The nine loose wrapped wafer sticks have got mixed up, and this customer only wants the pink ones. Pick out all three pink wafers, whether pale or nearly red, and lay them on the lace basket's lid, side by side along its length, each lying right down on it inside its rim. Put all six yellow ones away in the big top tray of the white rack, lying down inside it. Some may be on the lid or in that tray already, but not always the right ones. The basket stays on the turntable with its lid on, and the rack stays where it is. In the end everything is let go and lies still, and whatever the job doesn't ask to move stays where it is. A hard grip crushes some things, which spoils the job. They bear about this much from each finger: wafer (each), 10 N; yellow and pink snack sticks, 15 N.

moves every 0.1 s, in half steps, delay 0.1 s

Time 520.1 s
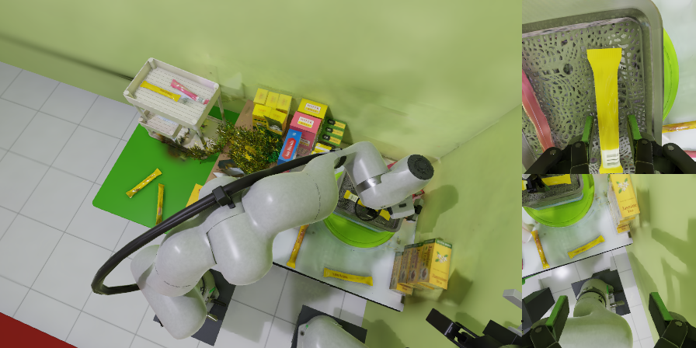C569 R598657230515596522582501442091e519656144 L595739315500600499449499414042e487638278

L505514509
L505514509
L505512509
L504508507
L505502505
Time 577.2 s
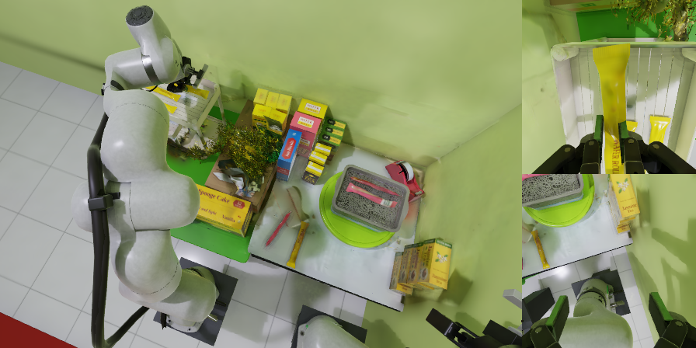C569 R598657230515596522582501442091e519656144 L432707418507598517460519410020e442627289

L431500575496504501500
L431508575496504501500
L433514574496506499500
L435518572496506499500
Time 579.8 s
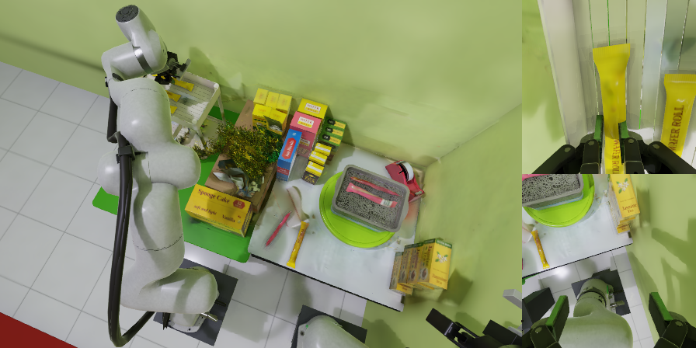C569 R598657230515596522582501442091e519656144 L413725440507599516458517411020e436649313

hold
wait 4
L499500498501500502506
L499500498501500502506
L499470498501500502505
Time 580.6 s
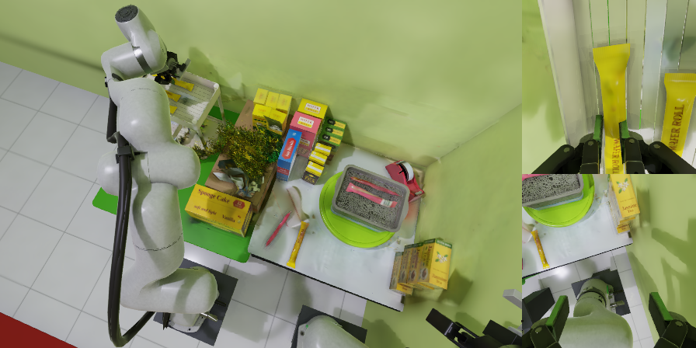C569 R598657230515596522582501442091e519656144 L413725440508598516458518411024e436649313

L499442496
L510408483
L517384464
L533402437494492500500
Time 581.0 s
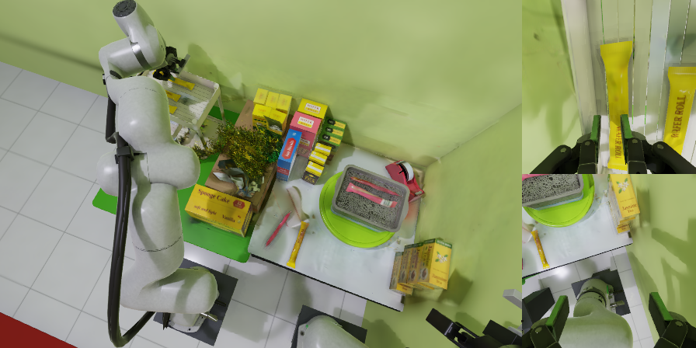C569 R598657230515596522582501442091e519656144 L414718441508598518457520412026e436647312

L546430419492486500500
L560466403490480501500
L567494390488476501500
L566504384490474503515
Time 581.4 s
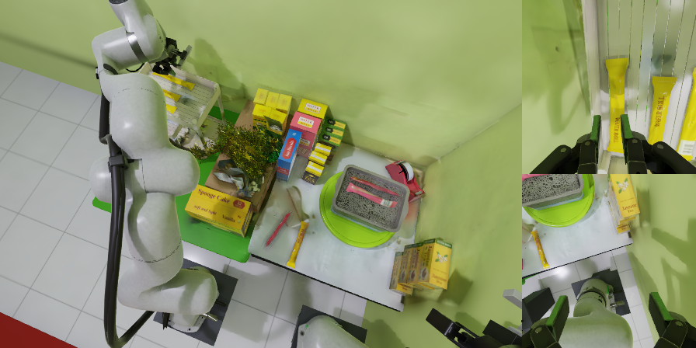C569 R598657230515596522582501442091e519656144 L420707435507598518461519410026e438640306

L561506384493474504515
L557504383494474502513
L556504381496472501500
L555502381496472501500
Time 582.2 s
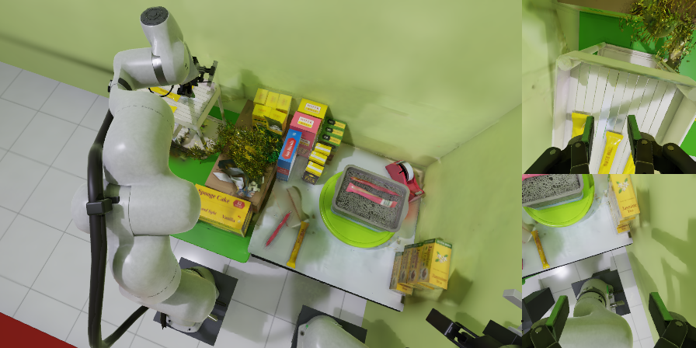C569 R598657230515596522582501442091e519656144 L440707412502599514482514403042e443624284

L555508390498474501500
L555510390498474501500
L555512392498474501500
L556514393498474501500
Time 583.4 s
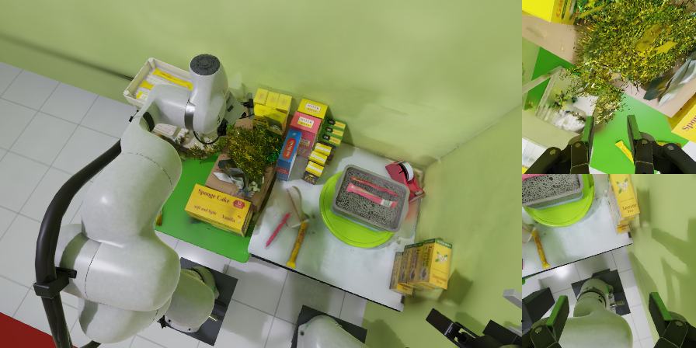C569 R598657230515596522582501442091e519656144 L468713376498600510516510402042e439616258

L549526406500472500500
L549526406500472500500
L549526408500472500500
L549526408499474498500
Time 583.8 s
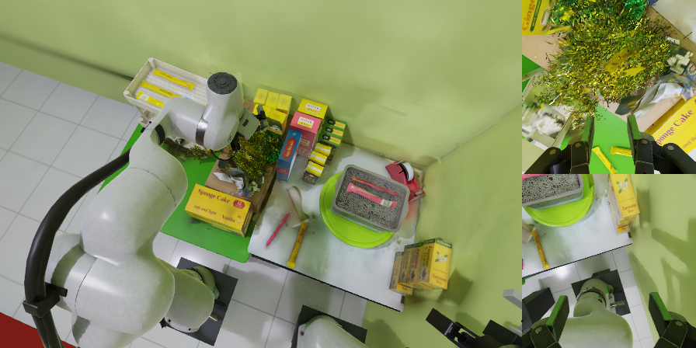C569 R598657230515596522582501442091e519656144 L477716364497600508527508404042e438615253

L547526408501474498500
L547526408501474498500
L549526408501472498500
L549524408499472498500
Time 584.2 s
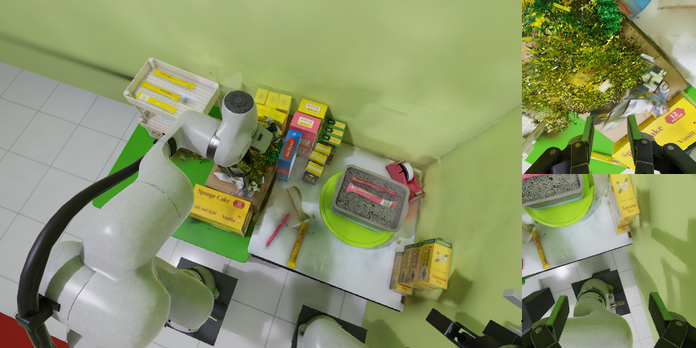C569 R598657230515596522582501442091e519656144 L486720353496600507537508408042e438615248

L552524409499472498500
L552526409499472496500
L554526409498472494500
L554528409498472494500
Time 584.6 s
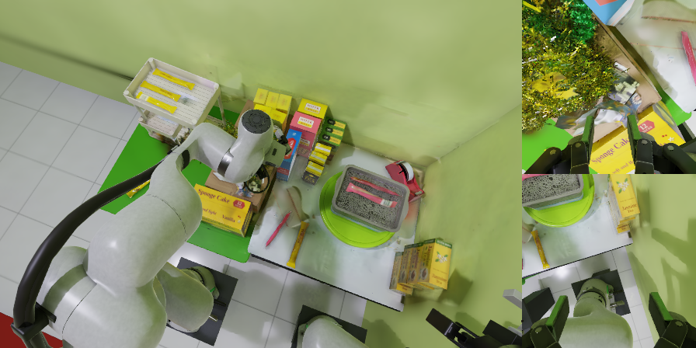C569 R598657230515596522582501442091e519656144 L494724342494600506547508412042e438615244

L554530410498472494500
L554532410498472494500
L553534413498470494500
L551536413498470494500
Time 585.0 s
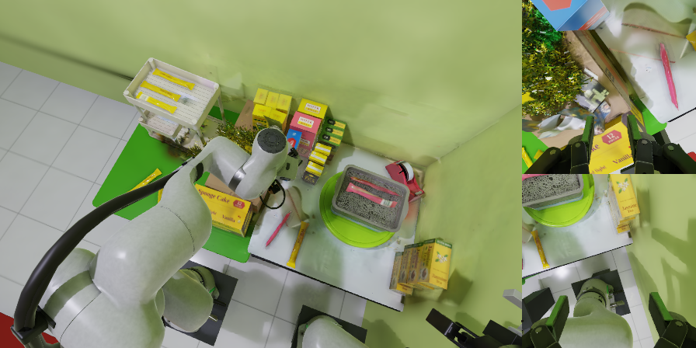C569 R598657230515596522582501442091e519656144 L503728331494600504557507418042e438615242

L551536415498470494500
L551538415498472494500
L550542418498472494500
L551546420498472494500
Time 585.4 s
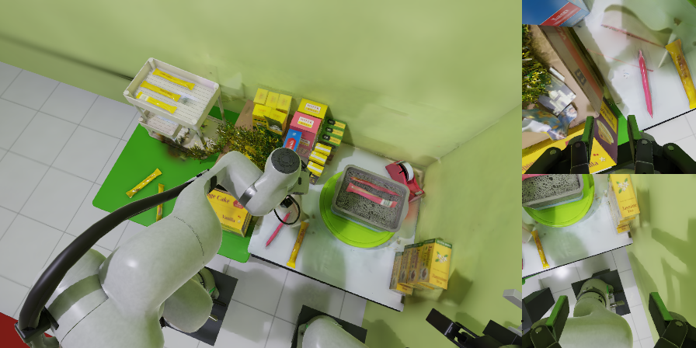C569 R598657230515596522582501442091e519656144 L512733320495600504566506425042e439615241

L551550422496470495500
L552556424496470495500
L550560426496470495500
L549566430495470495500
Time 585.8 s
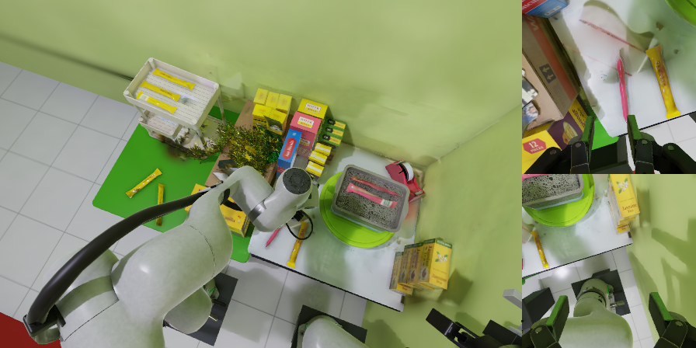C569 R598657230515596522582501442091e519656144 L520739309496600503574505433042e442615241

L547570431495472497500
L547574435495472497500
L547576435495470497500
L544580440496470495500
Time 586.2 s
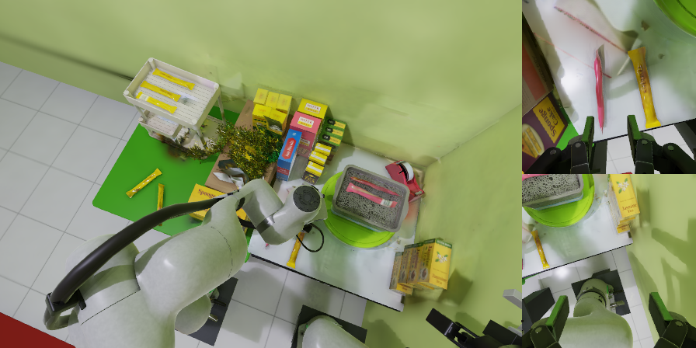C569 R598657230515596522582501442091e519656144 L527748300497600502581503442042e447615246

L537580446497472497500
L524564460498478499500
L518558468498482499500
L516550475499482498500
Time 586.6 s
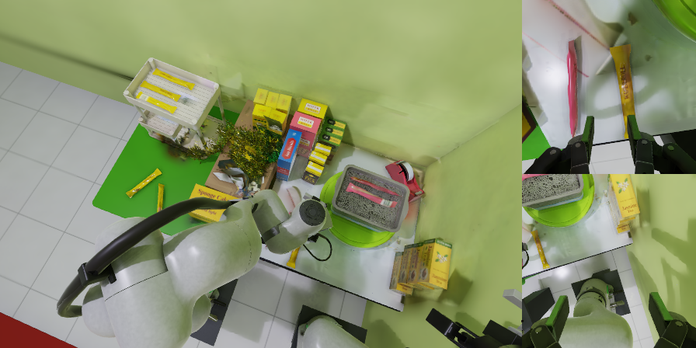C569 R598657230515596522582501442091e519656144 L533759292499600500587501451042e454617252

L515544479500484500500
L513540480500486500500
L510530485500488500500
L511526487500490500500
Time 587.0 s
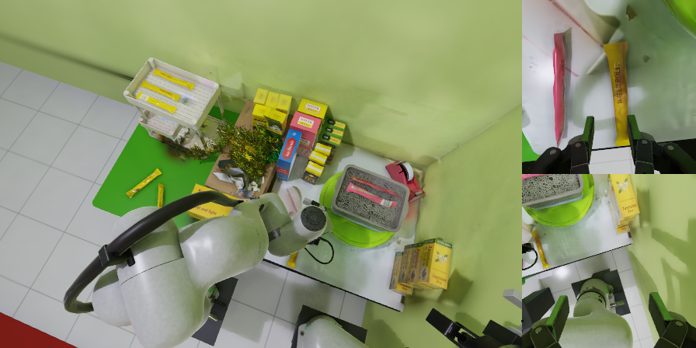C569 R598657230515596522582501442091e519656144 L534764289499600499590500456042e458618257

L511522489502490499500
L512520491502490499500
L511520489502490499500
L510520491500492500500
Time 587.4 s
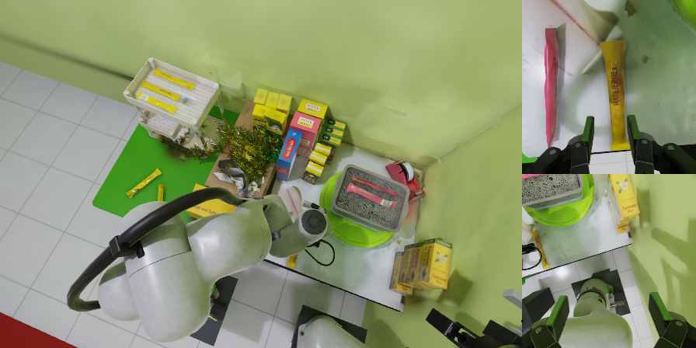C569 R598657230515596522582501442091e519656144 L536767288500600500591500459042e460619259

L510520491500492500500
L507516494500494500500
L505510496500494500500
L504506499
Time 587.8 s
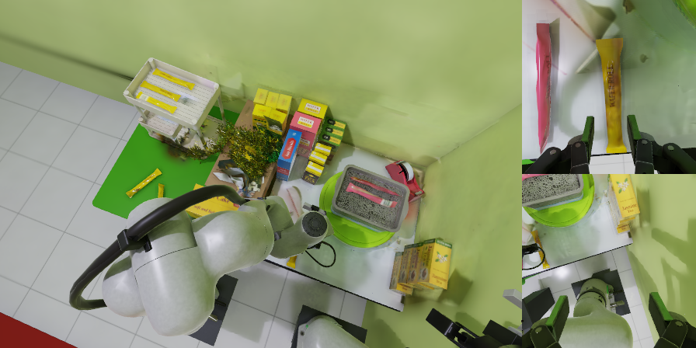C569 R598657230515596522582501442091e519656144 L536770287500600499592500460042e462620261

L504504501
L502504501
L502504501
hold
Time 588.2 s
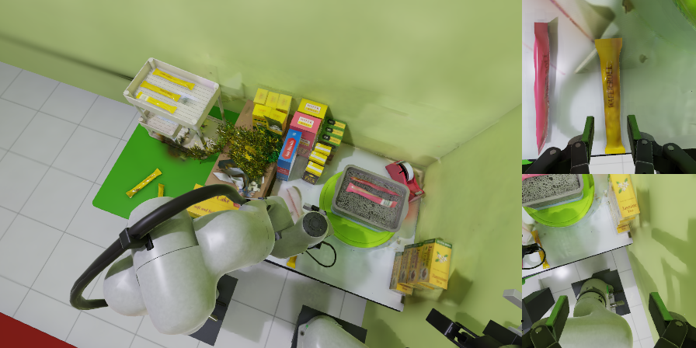C569 R598657230515596522582501442091e519656144 L537770287500600499592500461042e463620261

hold
hold
hold
hold
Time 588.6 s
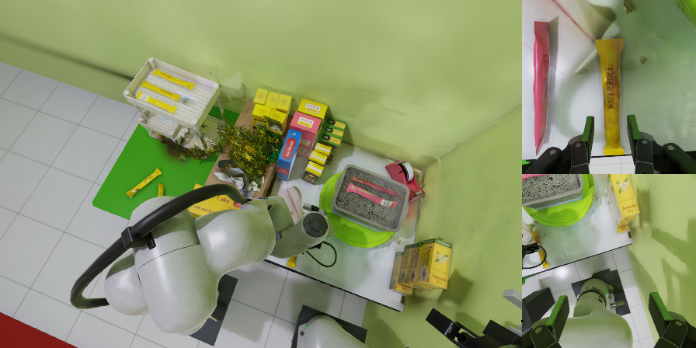C569 R598657230515596522582501442091e519656144 L537770287500600499593500462042e463620262

hold
hold
L499510498
L501524496
L501532496
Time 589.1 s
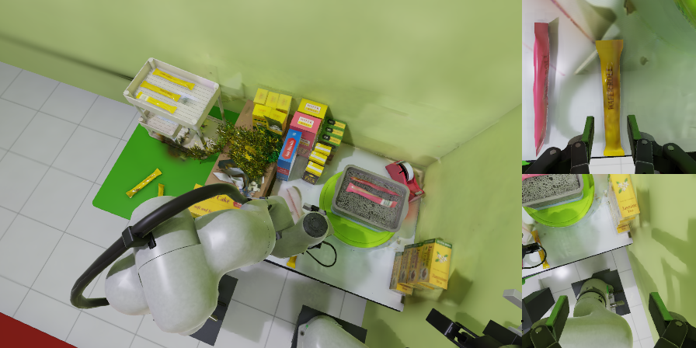C569 R598657230515596522582501442091e519656144 L537771287500600500593500462042e463620262

L500538494
L501536496
L501532498
L504528499
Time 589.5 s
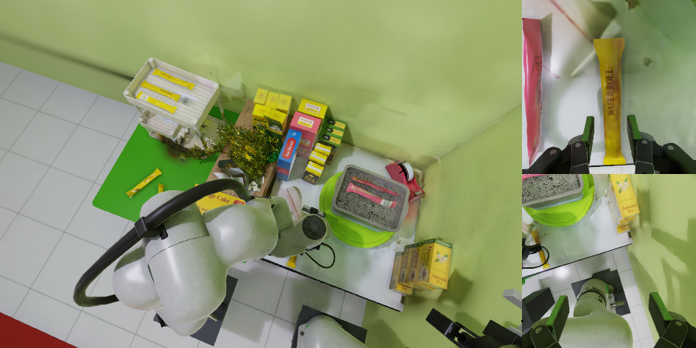C569 R598657230515596522582501442091e519656144 L537775286500600500593500462042e466622265

L504524499
L504518501
L504516501
L502516501
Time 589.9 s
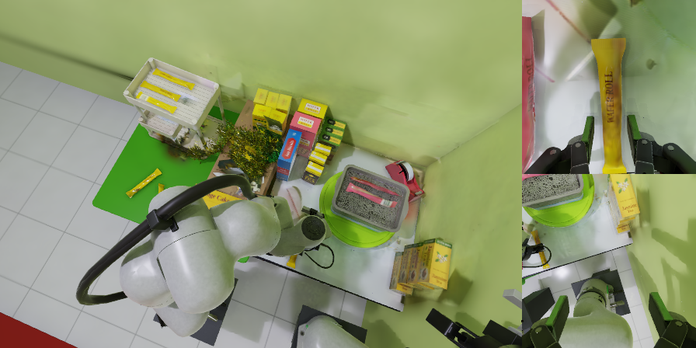C569 R598657230515596522582501442091e519656144 L537779286500600499593500462042e469624268

L502514501
L502512499
L502508499
L502504499
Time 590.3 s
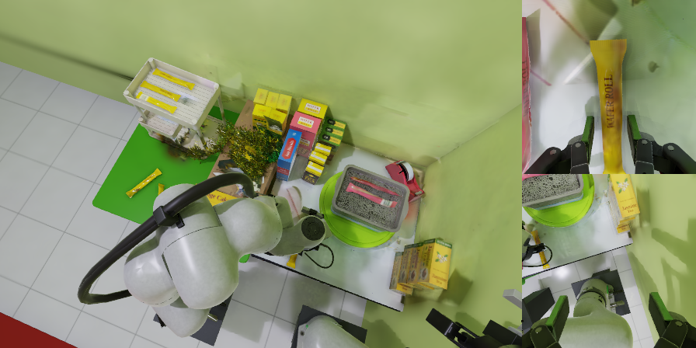C569 R598657230515596522582501442091e519656144 L537781286500600499593500462042e471625269

hold
hold
hold
L500500500500500500482
L500500500500500500482
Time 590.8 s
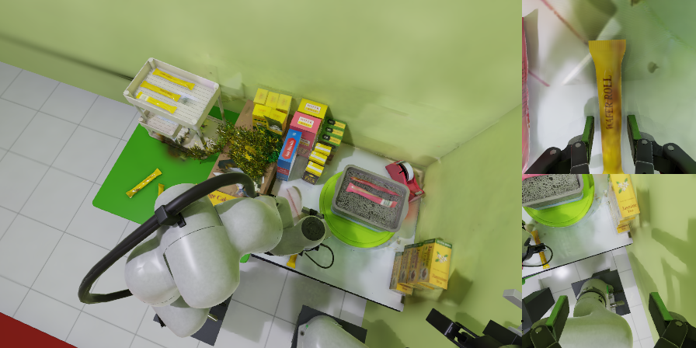C569 R598657230515596522582501442091e519656144 L537781286500600499593500462040e471625270

L498502501500500500485
L496504499500500500495
L495504497
L495504497
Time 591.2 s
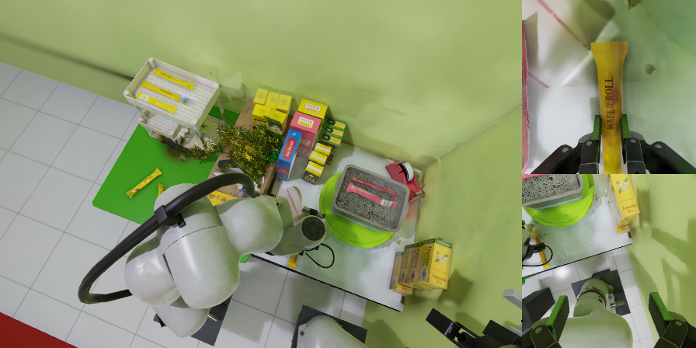C569 R598657230515596522582501442091e519656144 L538781286500600500593500462024e471625269

L495494497
L495484497
L495462497
L495440497
L494426500
L486420504
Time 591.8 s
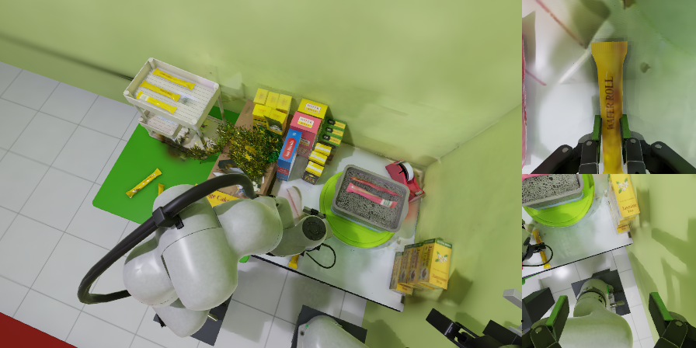C569 R598657230515596522582501442091e519656144 L539779286501600499593498463024e470624268

L482432503
L478448502
L475466499
L474478497
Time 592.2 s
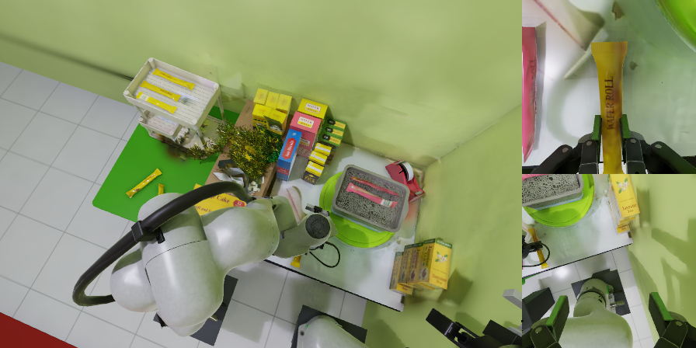C569 R598657230515596522582501442091e519656144 L541771287502600500593498463024e465621263

L474484497
L476484496
L479484500
L485486500
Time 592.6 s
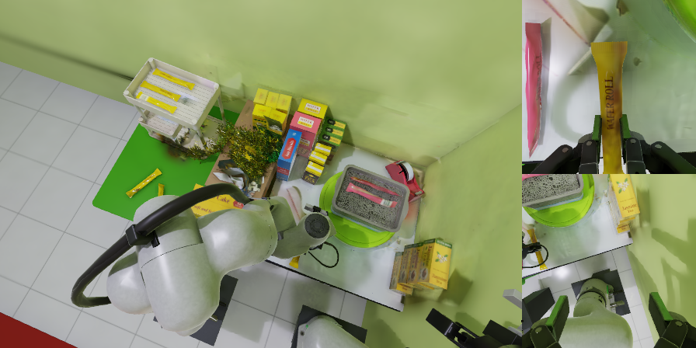C569 R598657230515596522582501442091e519656144 L539770286501600499593499463024e464620262

L494490500
L498496499
hold
L504504499
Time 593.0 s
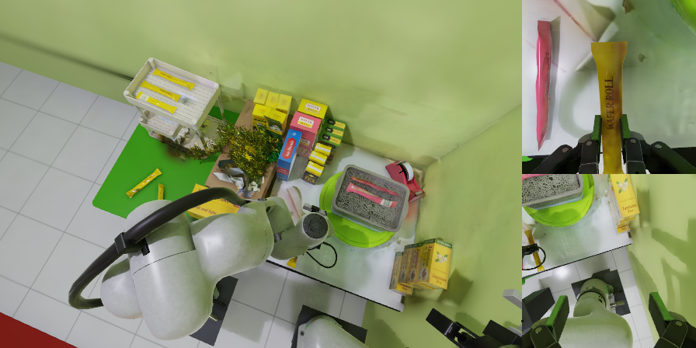C569 R598657230515596522582501442091e519656144 L537768286500600500593500462024e462619260

L504504501
L504504501
L504504501
L504504501
L504504501
L504504501
L504504501
L504504501
L504504501
L506502500
L507502502
L505500503
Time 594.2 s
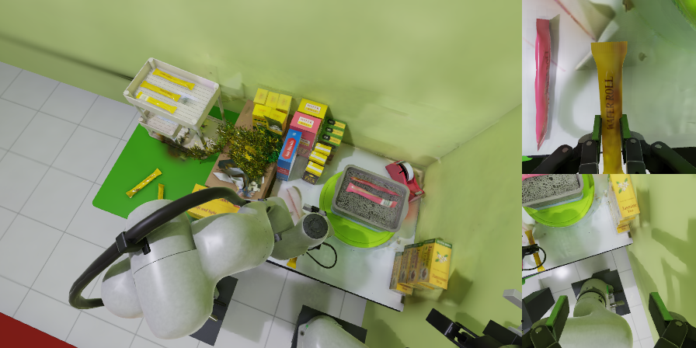C569 R598657230515596522582501442091e519656144 L537769286500600500593500462024e462619260

hold
hold
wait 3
L490488509500504500500
L480476518500508500500
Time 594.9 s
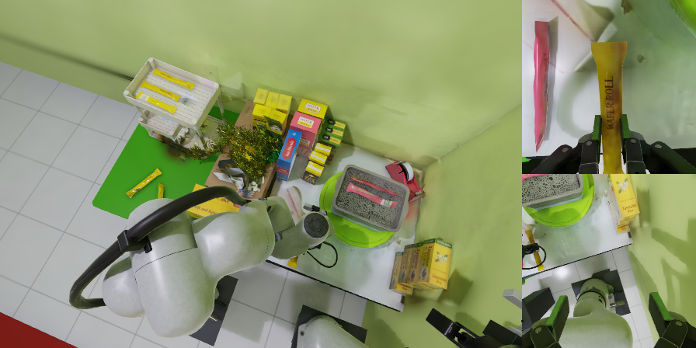C569 R598657230515596522582501442091e519656144 L537769286500600499593500462024e462619260

L465458532500514500500
L450438545502518501500
L437424550505520503500
L429418551505522503500
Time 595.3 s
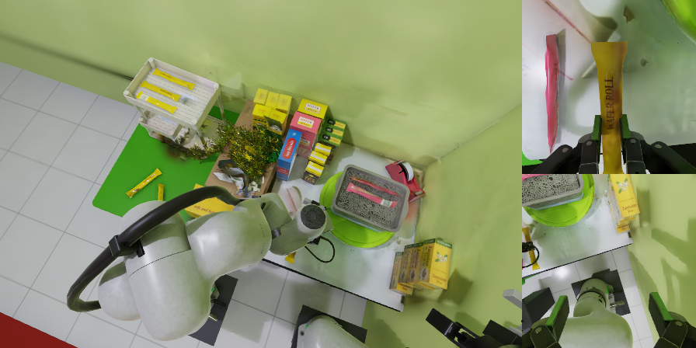C569 R598657230515596522582501442091e519656144 L535765291501600498590498456024e459618258

L424416548504524501500
L421418544504524501500
L420420543502524501500
L422422540502524501500
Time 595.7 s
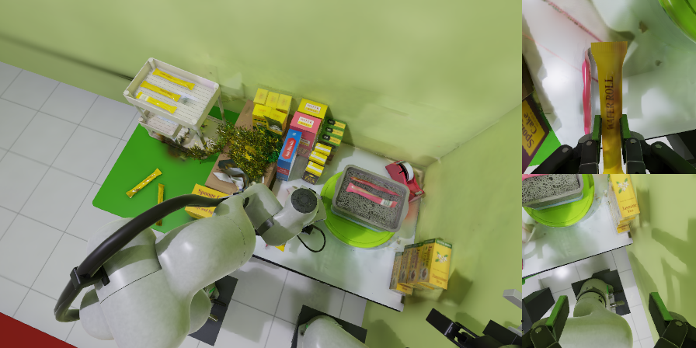C569 R598657230515596522582501442091e519656144 L528755300501600499584499446024e451616251

L424424540502524501500
L426426539502524501500
L426428539502524501500
L426430539501524502500
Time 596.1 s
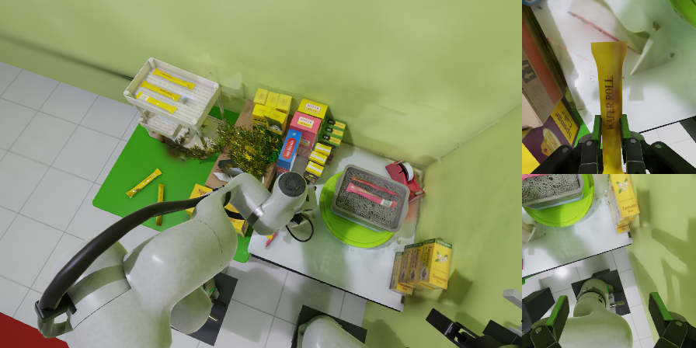C569 R598657230515596522582501442091e519656144 L519745308500600499577499436024e443615244

L425434543501524502500
L423436546501524502500
L425438552502524501500
L424440554503524503500
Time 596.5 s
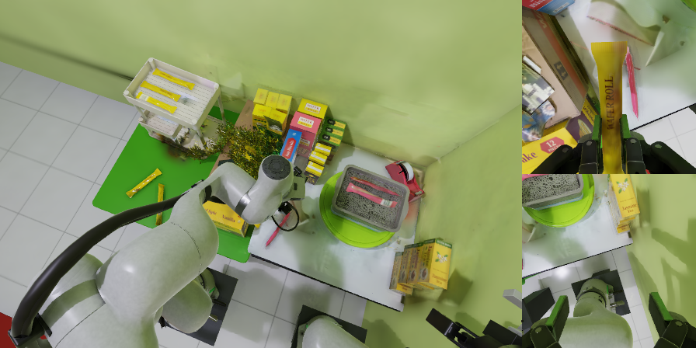C569 R598657230515596522582501442091e519656144 L510736315502600499569498428024e437615239

L422444557502524506500
L422448557502524506500
L422454557502524506500
L423458559501526504500
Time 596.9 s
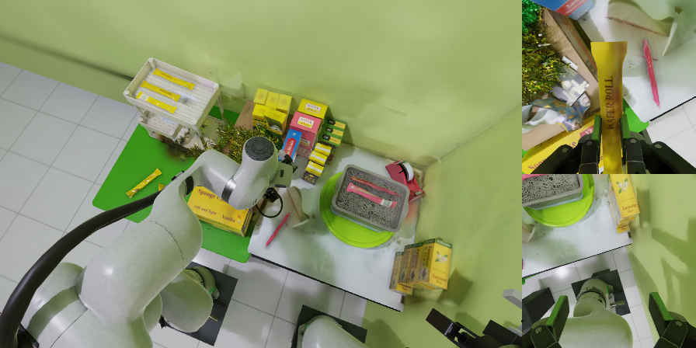C569 R598657230515596522582501442091e519656144 L500729325502600500561499420024e434616237

L421462559501526504500
L419464560500526506500
L419466560500524506500
L421466559500524506500
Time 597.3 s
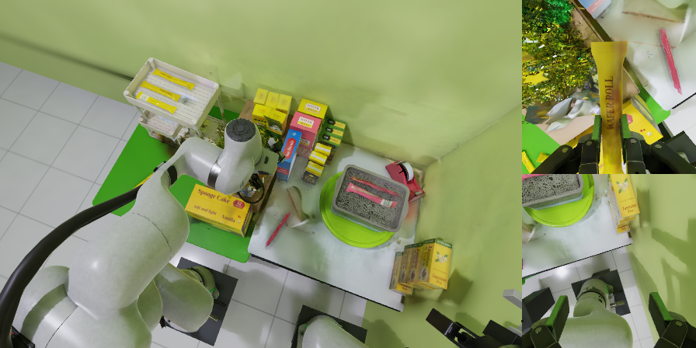C569 R598657230515596522582501442091e519656144 L490724334502600500550499414024e432616238

L424470562500524506500
L424472564500526506500
L422474565498526507500
L423476567498526507500
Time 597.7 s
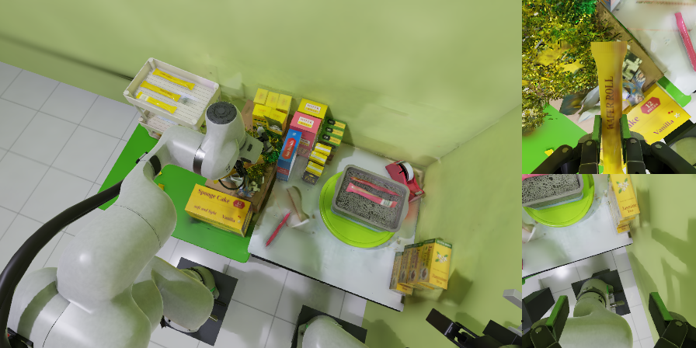C569 R598657230515596522582501442091e519656144 L480719344503600502540500408024e431616239

L423476567496524507500
L423476567496524507500
L425476566496524507500
L425476568498526507500
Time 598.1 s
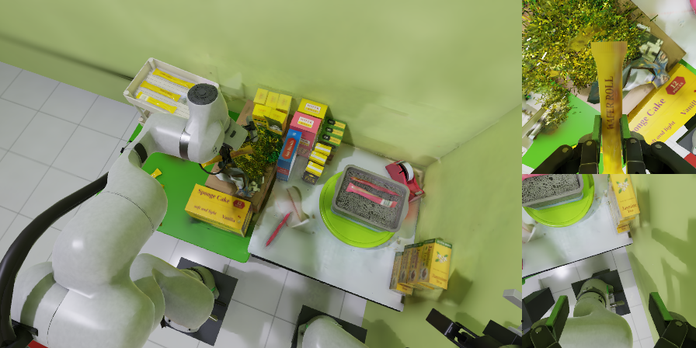C569 R598657230515596522582501442091e519656144 L469715354503600501529501404024e432615243

L423476569498526507500
L423476567496526509500
L423476567496524509500
L423476567496524509500
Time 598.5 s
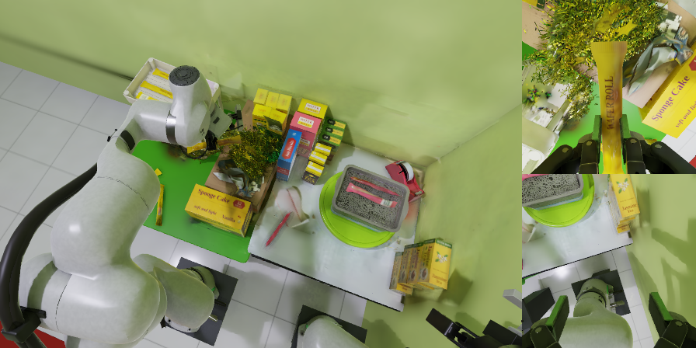C569 R598657230515596522582501442091e519656144 L459711364503600502517502401024e433615249

L423478569496524507500
L423478569496524507500
L425482568495524505500
L428486570493524506500
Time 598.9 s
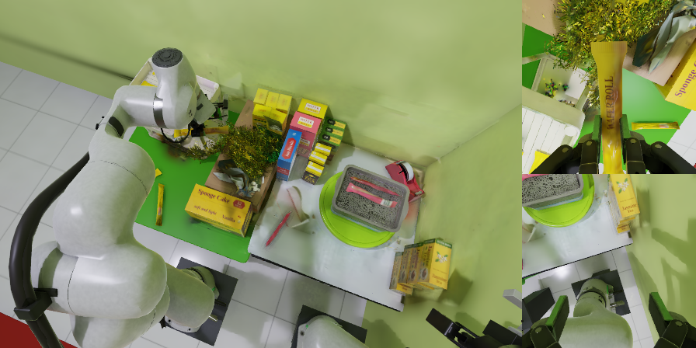C569 R598657230515596522582501442091e519656144 L448708374501600503505503400024e435616256

L432492569493524504500
L432498570494524502500
L433502572494524502500
L431504573494524502500
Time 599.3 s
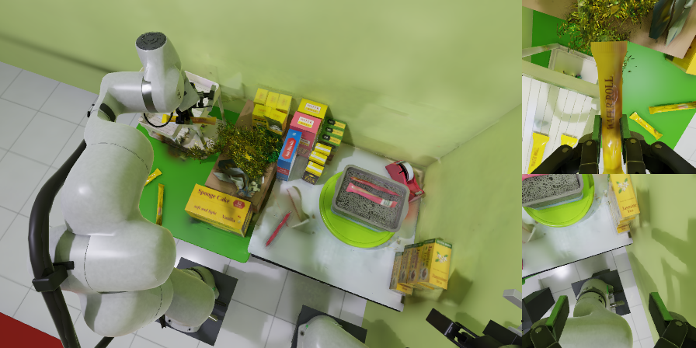C569 R598657230515596522582501442091e519656144 L437706384500600503493503400024e437617264

L431502573494524502500
L433502572494524502500
L433502572494524502500
L431502573494524502500
